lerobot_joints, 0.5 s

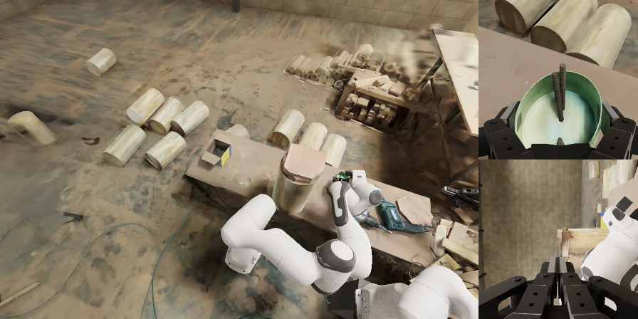R joints -122 45 91 -131 41 95 -72, 422 -377 395, 11 99 0, -1 1 -100, 1. L joints 67 -79 -110 -116 -54 151 -93, 534 -50 88, 65 28 -71, 40 -91 0, 68. Camera -280 228 1181, 52 24 -82, 41 -91 -1
{"right_j1.pos": -121.8, "right_j2.pos": 44.7, "right_j3.pos": 90.7, "right_j4.pos": -130.7, "right_j5.pos": 40.5, "right_j6.pos": 95.1, "right_j7.pos": -72.0, "right_grip.pos": 1, "left_j1.pos": 67.5, "left_j2.pos": -79.2, "left_j3.pos": -110.2, "left_j4.pos": -115.5, "left_j5.pos": -54.2, "left_j6.pos": 150.6, "left_j7.pos": -92.8, "left_grip.pos": 80}

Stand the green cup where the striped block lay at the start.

{"right_j1.pos": -121.8, "right_j2.pos": 44.7, "right_j3.pos": 90.7, "right_j4.pos": -130.7, "right_j5.pos": 40.5, "right_j6.pos": 95.1, "right_j7.pos": -72.0, "right_grip.pos": 0, "left_j1.pos": 66.8, "left_j2.pos": -79.4, "left_j3.pos": -109.8, "left_j4.pos": -115.8, "left_j5.pos": -53.8, "left_j6.pos": 150.4, "left_j7.pos": -93.2, "left_grip.pos": 100}
